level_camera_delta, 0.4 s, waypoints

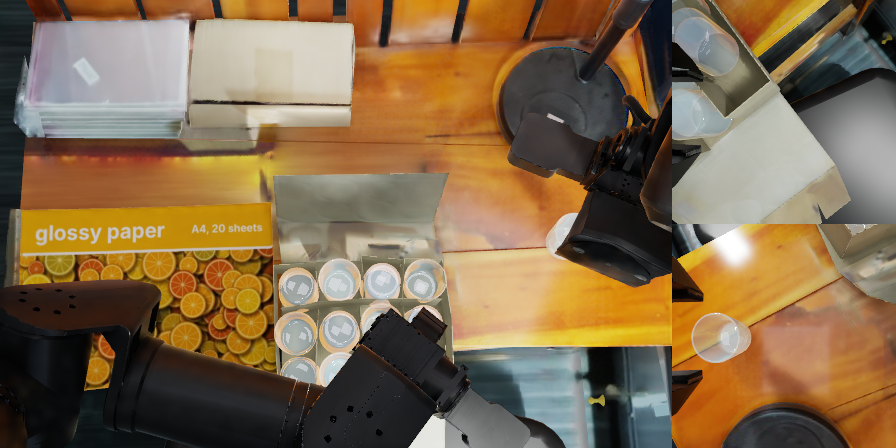R 287 876 206, 0 100 0, 41 0 91, 50. L 64 918 47, 1 100 1, -63 1 -78, 50. Camera 990, 0 97 23, 100 0 0

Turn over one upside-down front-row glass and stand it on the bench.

R500500500500500500499 L499505499500500500499
